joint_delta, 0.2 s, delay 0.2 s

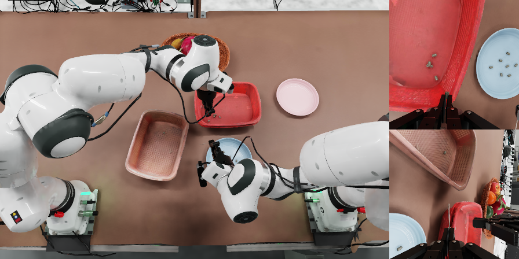R joints 72 8 14 -142 -86 127 53, 190 -46 138, 79 22 -57, 55 15 82, 4. L joints -56 31 1 -97 -16 123 27, 327 -34 124, -25 -8 -97, -93 -26 26, 5. Camera -89 23 1049, 35 0 -94, -1 -100 0

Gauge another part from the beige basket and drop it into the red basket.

R500503500501500500500496 L472601523598553528462495
